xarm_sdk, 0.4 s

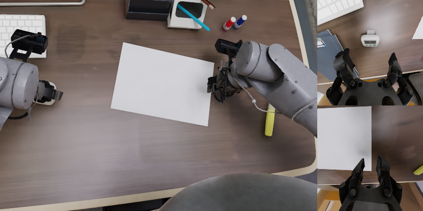R 365 -185 35, 1 5 -100, -24 -97 -5, 34. L 365 309 102, 21 -5 -98, -25 -97 0, 103. Camera 155 186 850, 20 -23 -95, -9 -97 21
right.set_servo_cartesian([364.5, -185.5, 34.9, -176.9, 0.0, -14.0])
right.set_gripper_position(242)
left.set_servo_cartesian([365.1, 308.6, 102.2, 179.9, -12.3, -14.7])
left.set_gripper_position(723)

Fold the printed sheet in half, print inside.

right.set_servo_cartesian([369.7, -184.9, 28.6, -177.1, 0.0, -13.3])
right.set_gripper_position(235)
left.set_servo_cartesian([365.1, 308.8, 102.3, 180.0, -12.3, -14.6])
left.set_gripper_position(720)
